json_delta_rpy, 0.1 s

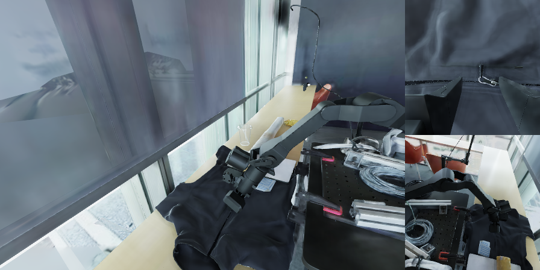R 552 172 50, 44 21 -87, 4 -98 -21, 50. Camera 347 577 537, 55 -73 -40, -82 -56 -11

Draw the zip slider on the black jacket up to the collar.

{"arm": {"position": {"x": -0.3, "y": 6.5, "z": 0.4}, "rotation": {"roll": 0.2, "pitch": -0.5, "yaw": 0.5}}}
